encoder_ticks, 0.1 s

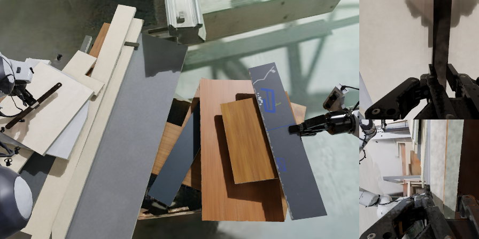R joints -44 34 3 -109 48 76 116, 446 -415 125, -1 98 -19, 0 -19 -98, 30. L joints -1 35 17 -92 -10 124 64, 672 466 87, -1 2 -100, 73 68 1, 21. Camera 194 -11 913, 39 -5 -92, -12 -99 0
1553,2438,2078,812,2593,2917,3371,30,2042,2444,2236,1004,1930,3463,2778,21

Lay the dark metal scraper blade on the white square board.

1542,2445,2076,787,2619,2927,3354,0,2042,2444,2236,1004,1930,3463,2778,0
